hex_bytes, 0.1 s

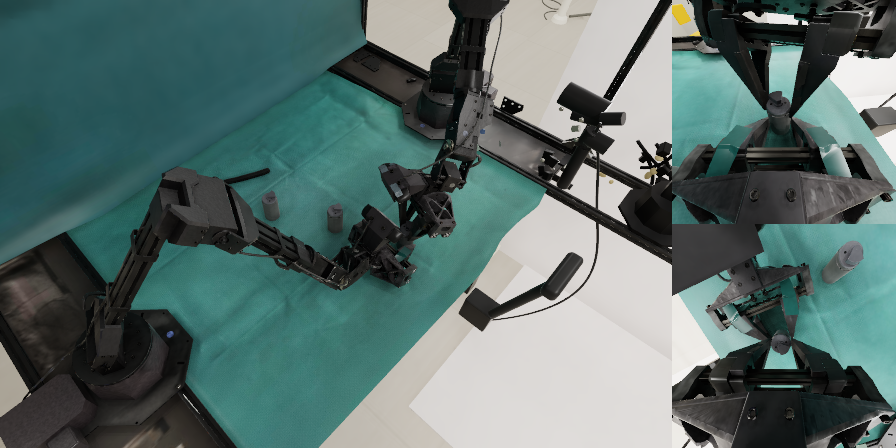R 145 718 527, -33 94 -12, -32 1 95, 34. L 142 753 524, 72 35 60, 64 0 -77, 33. Camera 775, 0 80 60, 100 0 0

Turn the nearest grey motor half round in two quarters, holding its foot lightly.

80080180084E7FF727AEA7FA7FF7FD8047F87F1941
